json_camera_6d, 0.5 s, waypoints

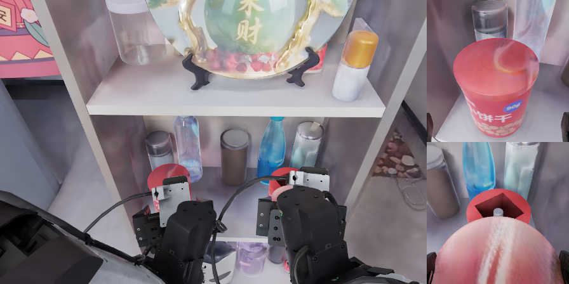R 151 115 552, 14 -27 95, 99 6 -13, 93. L -80 130 602, -20 -35 92, 97 -16 16, 97. Camera 625, -3 -74 -67
{"right": {"position": [0.151, 0.115, 0.552], "rotation": [0.023, -0.961, -0.276, 0.990, 0.061, -0.130], "gripper": 0.093}, "left": {"position": [-0.080, 0.130, 0.602], "rotation": [-0.091, -0.925, -0.369, 0.975, -0.158, 0.156], "gripper": 0.097}}

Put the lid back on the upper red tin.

{"right": {"position": [0.155, 0.102, 0.559], "rotation": [0.032, -0.956, -0.291, 0.986, 0.078, -0.148], "gripper": 0.083}, "left": {"position": [-0.082, 0.123, 0.606], "rotation": [-0.088, -0.926, -0.368, 0.975, -0.155, 0.156], "gripper": 0.098}}
